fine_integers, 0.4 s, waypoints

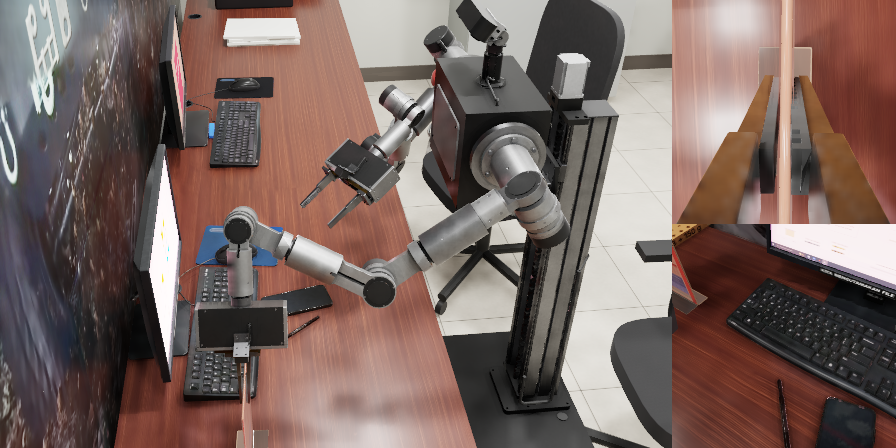R 383 110 310, 75 46 -48, 52 -85 1, 92. L 557 521 194, 3 38 -92, 100 -5 1, 5. Camera 502 1558 1272, -9 -82 -56, -99 11 0
38344,10985,31049,-23932,-6840,-14245,9199,55674,52076,19437,-20656,-19592,-4187,451

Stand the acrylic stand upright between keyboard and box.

38337,10989,31042,-23950,-6845,-14240,9200,55693,52111,19426,-20641,-19594,-4211,3028
